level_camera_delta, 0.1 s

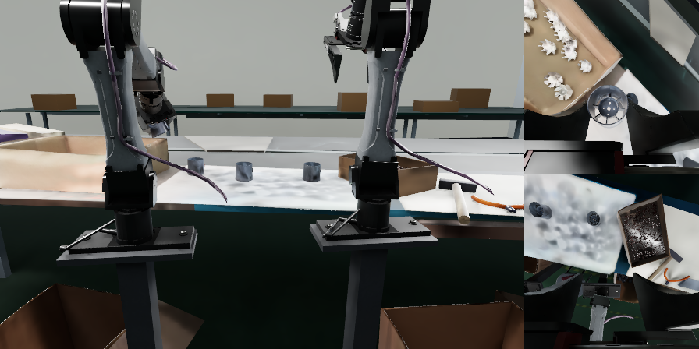R 233 -21 863, -6 88 47, 99 0 13, 87. L -314 116 949, -33 42 84, 80 -34 49, 54. Camera 286, 0 27 96, 100 0 0

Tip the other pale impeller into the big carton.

R500500500500500500500 L530554471501507543489
